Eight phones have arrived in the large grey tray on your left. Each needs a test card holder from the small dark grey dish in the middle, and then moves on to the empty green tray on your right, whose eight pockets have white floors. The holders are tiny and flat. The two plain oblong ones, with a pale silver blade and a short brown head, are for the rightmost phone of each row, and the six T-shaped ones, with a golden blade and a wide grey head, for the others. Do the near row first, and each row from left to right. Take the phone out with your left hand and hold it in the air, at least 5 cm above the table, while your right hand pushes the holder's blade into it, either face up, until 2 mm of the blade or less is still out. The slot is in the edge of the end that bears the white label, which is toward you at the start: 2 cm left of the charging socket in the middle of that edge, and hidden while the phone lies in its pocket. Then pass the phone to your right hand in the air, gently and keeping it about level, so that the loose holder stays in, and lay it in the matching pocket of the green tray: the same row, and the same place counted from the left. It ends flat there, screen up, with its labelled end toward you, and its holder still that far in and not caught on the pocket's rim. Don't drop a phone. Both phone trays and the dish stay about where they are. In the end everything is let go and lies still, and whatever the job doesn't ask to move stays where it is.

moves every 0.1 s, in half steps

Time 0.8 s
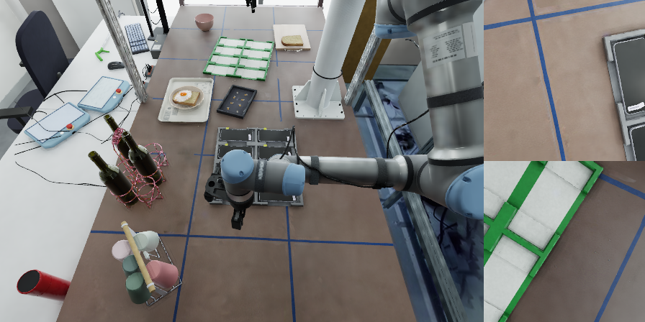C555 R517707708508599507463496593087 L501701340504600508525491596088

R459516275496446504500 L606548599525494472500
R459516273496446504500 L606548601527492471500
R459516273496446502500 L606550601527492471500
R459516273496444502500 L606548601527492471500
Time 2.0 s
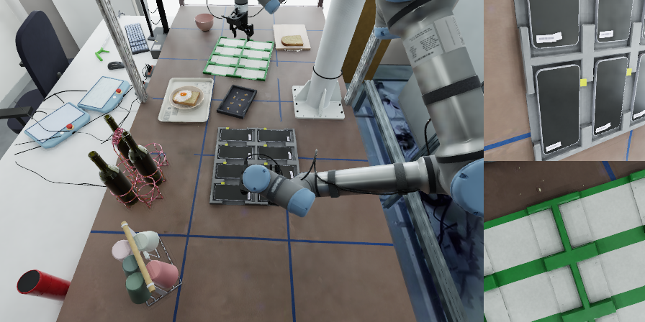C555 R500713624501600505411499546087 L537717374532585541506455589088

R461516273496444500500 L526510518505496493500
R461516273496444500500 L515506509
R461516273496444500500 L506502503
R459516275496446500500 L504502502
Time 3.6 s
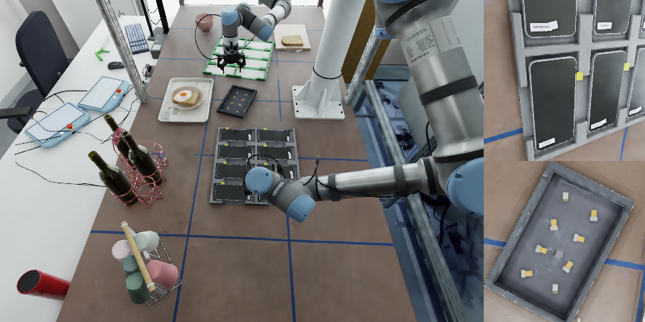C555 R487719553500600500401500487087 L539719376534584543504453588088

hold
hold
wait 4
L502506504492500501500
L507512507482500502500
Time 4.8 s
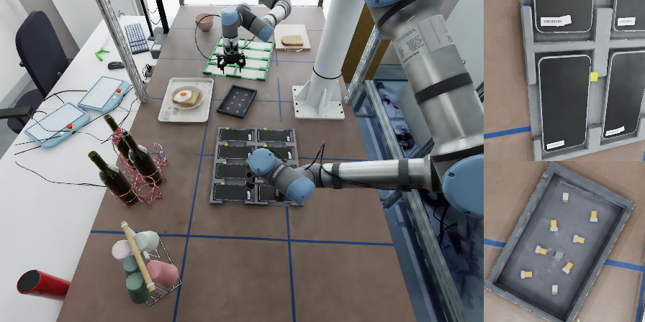C555 R487719552500600500401500487087 L542724379533592523504474597088

L528546525436500502500
L524536520450500501500
L515522513466500501500
L509514509480500500500
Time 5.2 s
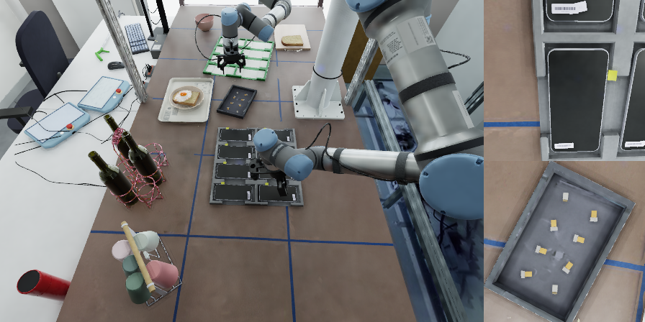C555 R487719552500600500401500487087 L545729381532595501504497600088

L505508506490500501500
L502504504
hold
hold
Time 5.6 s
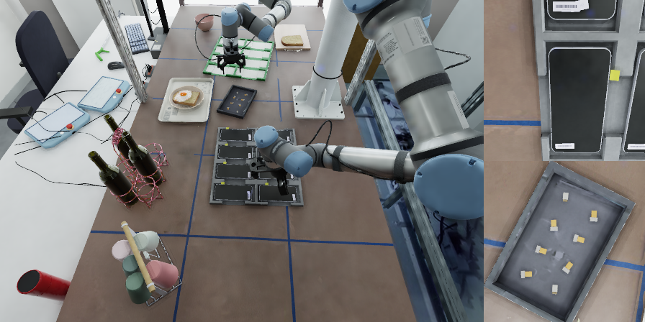C555 R487719552500600500401500487087 L545729381532595498504500600088

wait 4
L492514501
L484526501
L468562501
L452592502
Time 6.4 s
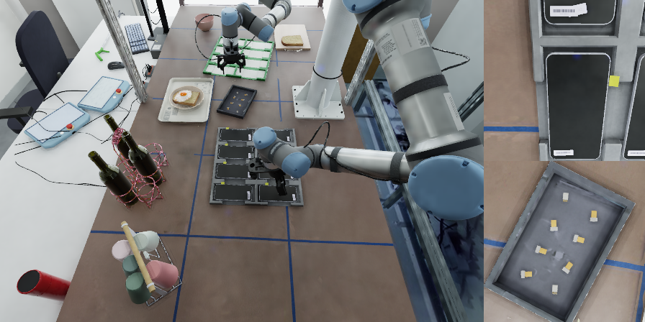C555 R487719552500600500401500487087 L543732382532595499504500600088

L456606502
L462612502
L476594500
L486576499
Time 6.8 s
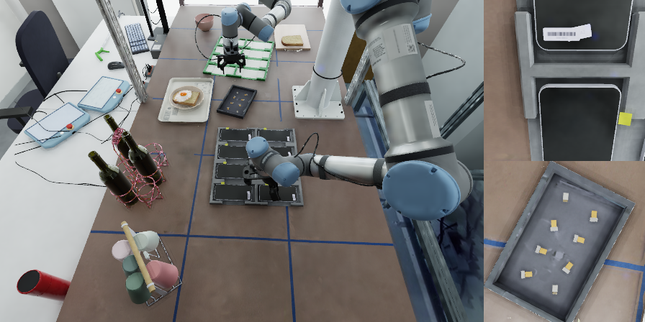C555 R487719552500600500401500487087 L539745382532595499504500600088

L494552499
L498532498
L500518498
L500510498
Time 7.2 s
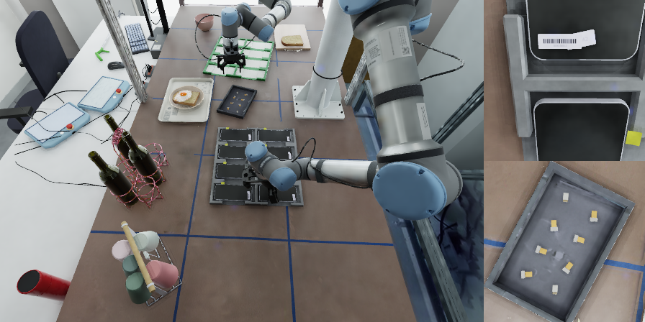C555 R487719552500600500401500487087 L538750382532595499504500600088

L500506498500502500460
L500504498500502500460
L500502498500502500460
hold
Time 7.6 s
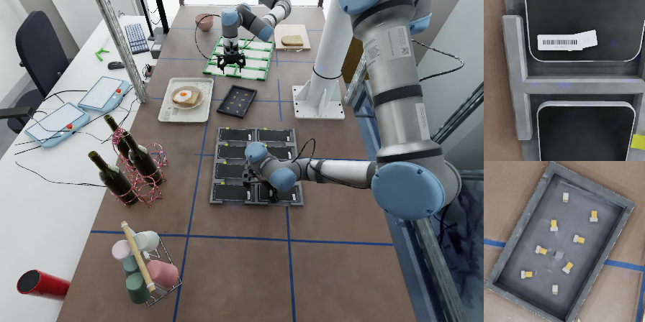C555 R487719552500600500401500487087 L538750382532595498504500600076

L500498498500500500460
L500498498500500500460
R504502500500508500460 L500486498500500500460
R508504499500516500460 L500472498
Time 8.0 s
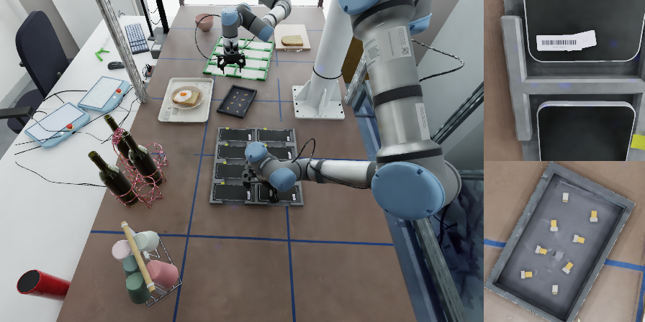C555 R487719552500600500401500488087 L538750382532595498505500600076

R522512496500540500460 L498436502500498500490
R533520493500562500490 L498402504
R551532487500592502460 L488392525500486500490
R563540484500614502464 L478390544500474500490
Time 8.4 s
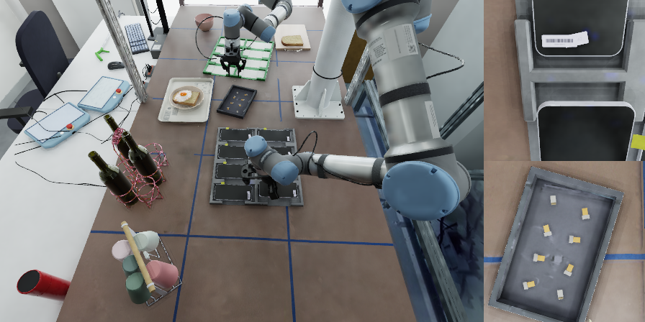C555 R491721551500600500401500511047 L537741383532595499503500600076

R573546481500632502475 L457416580500454498490
R577550481500642502475 L440440612500438498490
R581552480500648502486 L423464642500424498490
R581552480500650502500 L411478663500414498490
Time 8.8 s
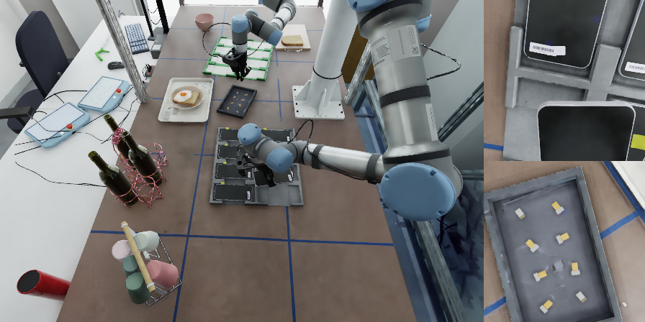C555 R499726549500600500423500564022 L531733395532595506480500598076

R577554483500642502500 L404488674500408498490
R573558483500632502500 L400492678502404498490
R557568487500604500500 L398494680502404498490
R543578490500578500500 L398494682502402498490
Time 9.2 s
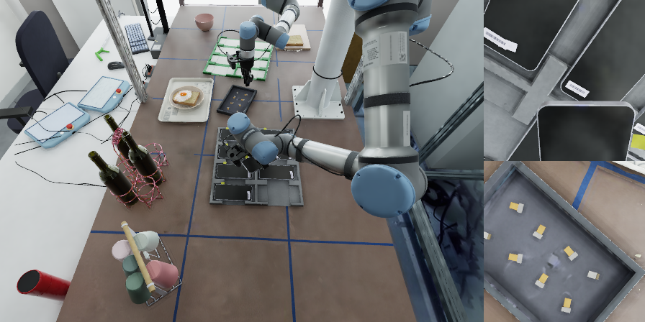C555 R508733547500600500468500595022 L519732416527595518444500583076

R528574495500550500500 L400496682502402498490
R518566498500528500500 L400496682502402498490
R510546499500514500500 L400496682502404498490
R506530501500506500500 L400496680502404498490
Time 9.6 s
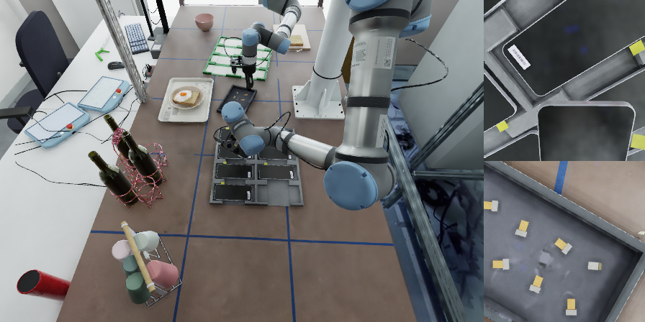C555 R511740546500600500484500599022 L506732438518594528416500554076

R502518502 L407496667502410498490
R502512502 L414496655502416498490
R502508502 L428498631502430500490
R502506502 L440498608502442500490
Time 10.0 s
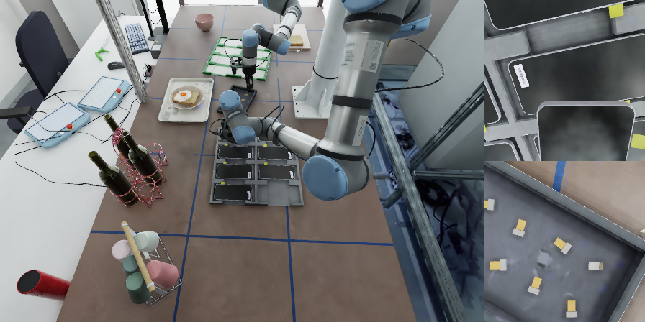C555 R511742546500600500484500599022 L496732457508594533402501521076

R502504502 L455498581502458500490
L467498559502468500490
L479498536502480500490
L488498521500488500490
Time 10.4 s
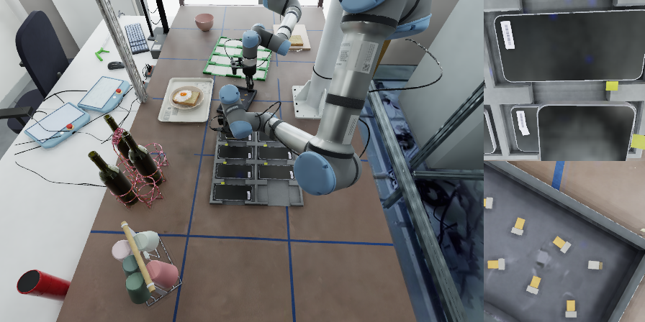C555 R511742546500600500484500599022 L491732464503594534400501507076

L495498511500494500490
L498498504
hold
hold
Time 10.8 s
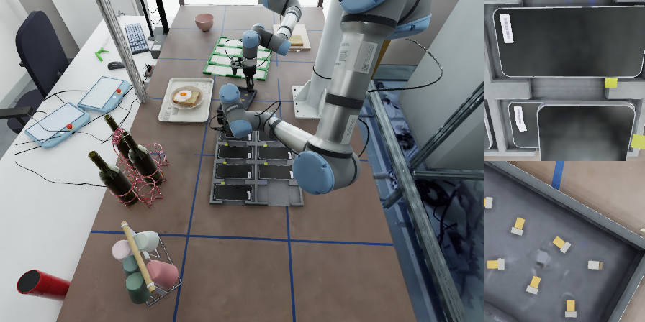C555 R511742546500600500484500599022 L491732466502594534400501505076

hold
R498510498
R498522498
R498528496
R498532496
R500528496
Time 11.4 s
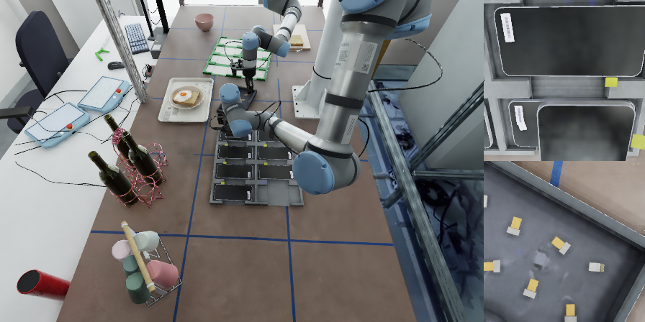C555 R511745547500600500484500599022 L491732466502594534400501505076

R500522496
R500518496
R500514496
R500508496
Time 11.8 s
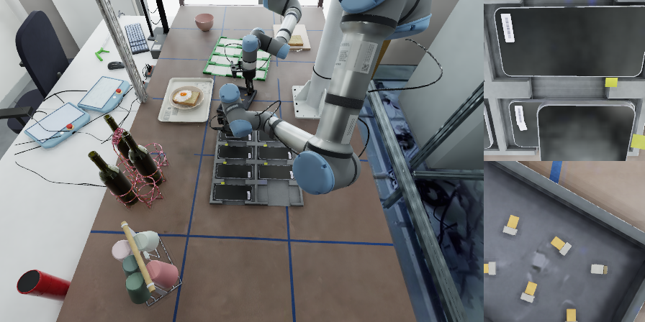C555 R511748546500600500484500599022 L491732466502594534400501505076

R500506498
hold
hold
hold
hold
hold
hold
R500502498
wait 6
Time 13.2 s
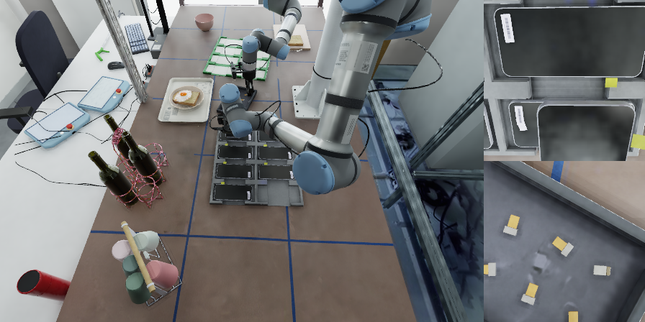C555 R511749546500600500484500599022 L491732466502594534400501505076

R500502500
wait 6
R500502500
hold
hold
R500502500
hold
hold
hold
hold
R500502500
hold
R500502500
R500504500
R500500500
hold
R500498500
R500488500
R500478500
R500468502
R500472500
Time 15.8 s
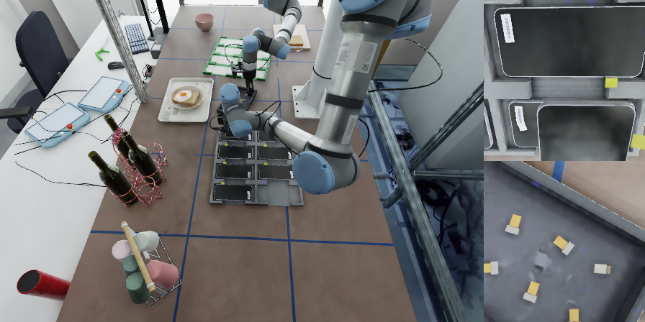C555 R511747546500600500484500599022 L491732466502594534400501505076

R498478502
R498486502
R498492502
R498494502
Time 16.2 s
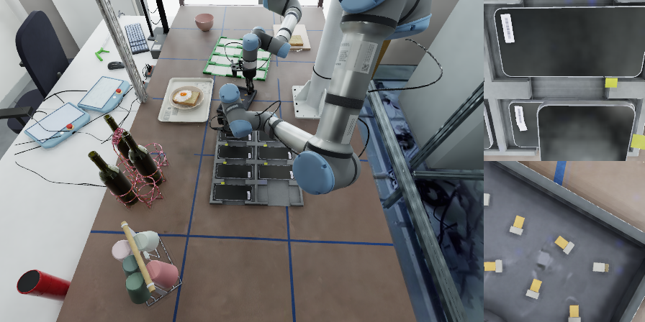C555 R511746546500600500484500599022 L491732466502594534400501505076

R498496502
R498496502
hold
hold
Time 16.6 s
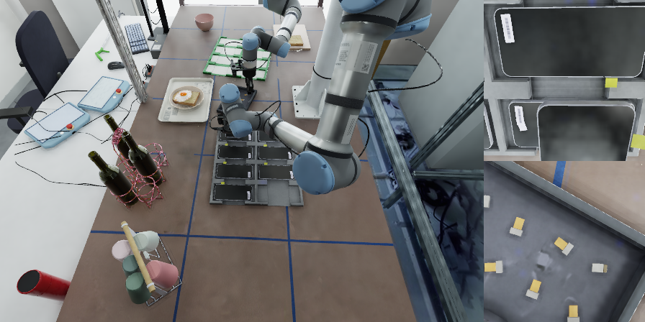C555 R511745546500600500484500599022 L491732466502594534400501505076

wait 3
R500510500
R500520500
R500522500
R500524502
R502522500
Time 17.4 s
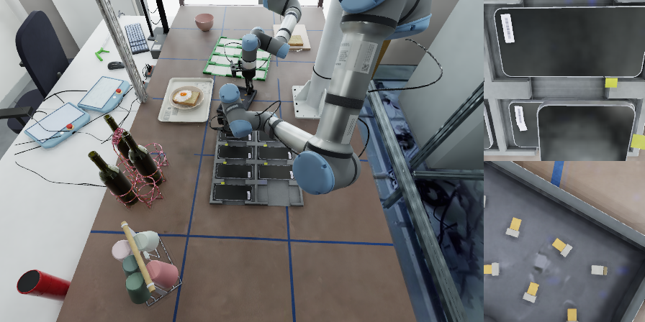C555 R510747546500600500484500599022 L491732466502594534400501505076

R504520500
R504514500
R502510500
R502508500
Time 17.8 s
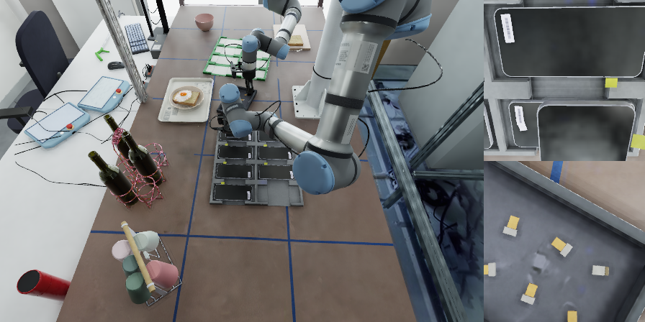C555 R510748546500600500484500599022 L491732466502594534400501505076

R502506500
R502506500
R502504500
hold
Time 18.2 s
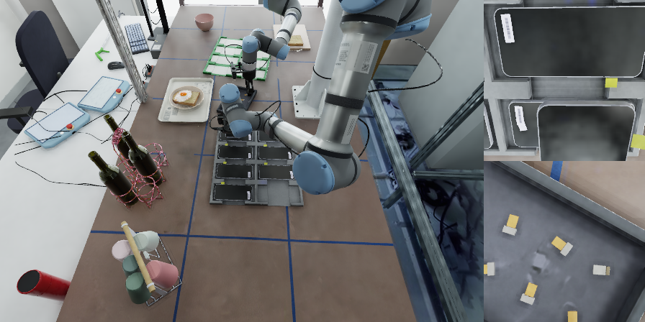C555 R511749546500600500484500599022 L491732466502594534400501505076

hold
hold
hold
hold
hold
R500500500
R500502500
hold
hold
hold
hold
hold
hold
R500502500
R500504500
R500504500
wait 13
R500504500
R500504500
R500504500
R500504500
R500506500
R500506500
R500506500
R500500500
hold
hold
hold
hold
R498500498
hold
hold
hold
hold
R498498498500500502489
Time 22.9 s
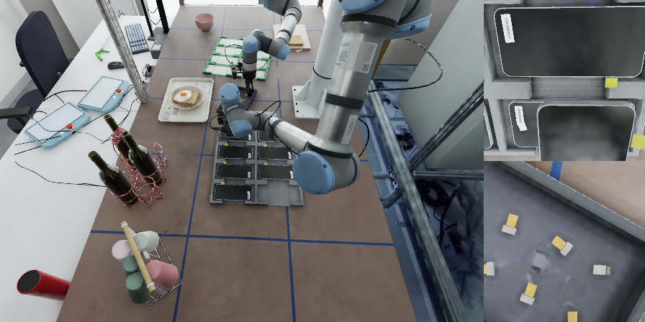C555 R511749546500600500484500599022 L491732466502594534400501505076

R498498498500500502489
R498498498500500502489
R498498498
R504494504
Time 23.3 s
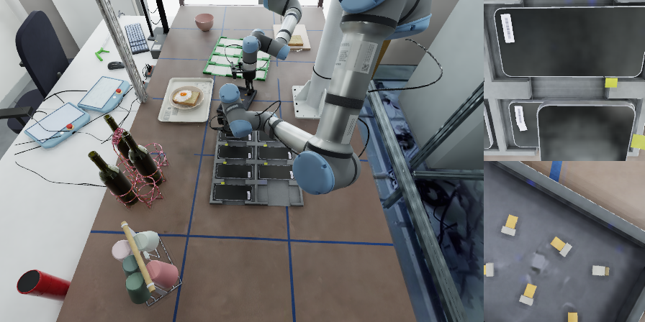C555 R511749546499600500484499599011 L491732466502594534400501505076

R504494504
R504494502
R502496502
hold
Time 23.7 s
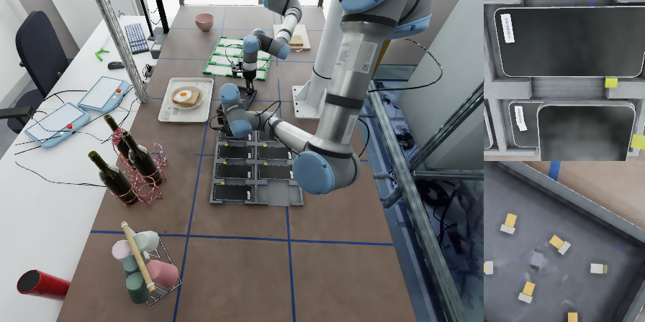C555 R511749547499600501484499599011 L491732466502594534400501505076

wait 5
R500488500
R500480500
R497458492500492500500
R495438486500486500500
R486438461500464498500
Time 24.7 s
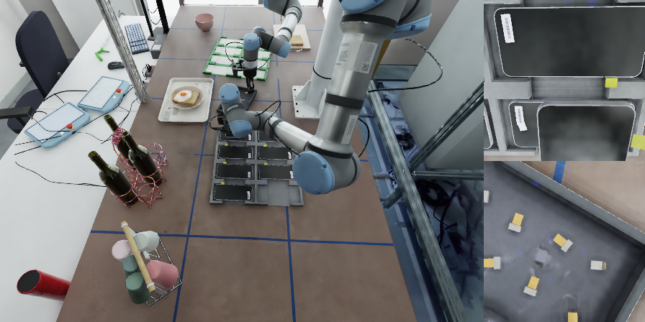C555 R511744546499600501481499598011 L491732466502594534400501505076

R478440438498446498500
R471448408500420498500
R466454389500400498500
R462458375500386498500
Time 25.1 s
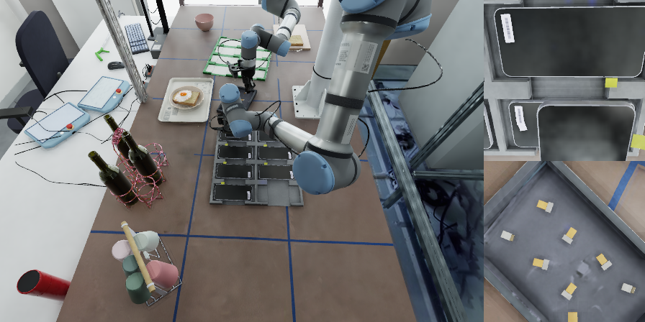C555 R508738536499600500453500588011 L491732466502594534400501505076

R459458365500378498500
R457458361500376498500
R457458359502374500500
R459462367502382500500
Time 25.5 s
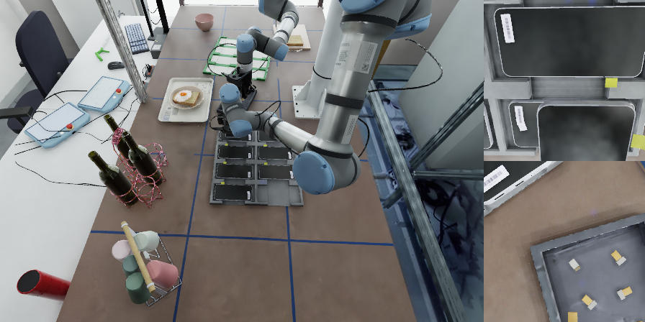C555 R504734522500600500419500559011 L491732466502594534400501505076

R462464377502390500500
R468470395500408500500
R474474410500424500500
R479482428500448498500
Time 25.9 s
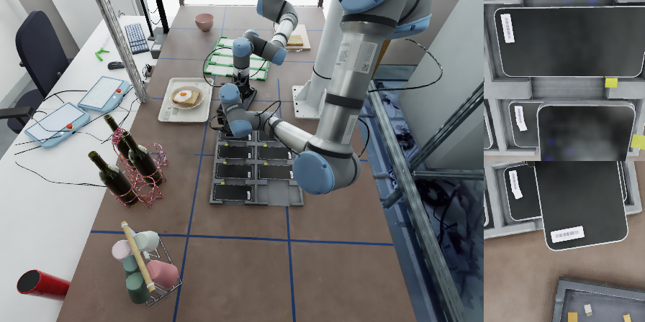C555 R500730507499600501401499515011 L491732466502594534400501505076

R487488443500466498500
R492492457500482498500
R495496466500490500500
R496496474
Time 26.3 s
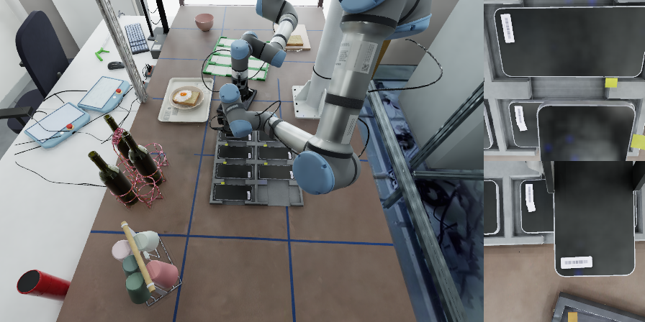C555 R498728501500600501400500505011 L491732466502594534400501505076

R498498476
R498500482
R499500488
R499500492
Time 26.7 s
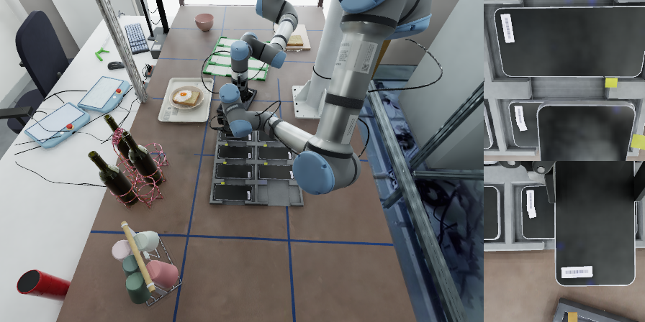C555 R498728499500600501400500504011 L491732466502594534400501505076

R499500494
hold
hold
hold
hold
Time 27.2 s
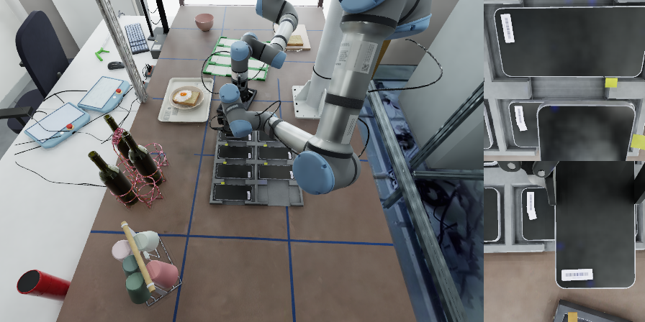C555 R498728499500600501400500504011 L491732466502594534400501505076

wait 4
R498502496
R497506490
R497506486
R497506484
R497504484
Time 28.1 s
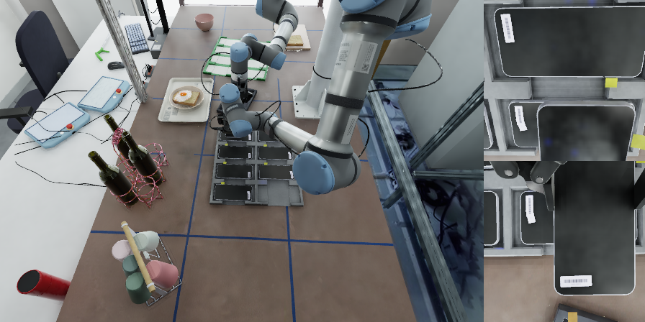C555 R498729497500600501400500504011 L491732466502594534400501505076

R499502484
R499500488
R499500492
R499500494
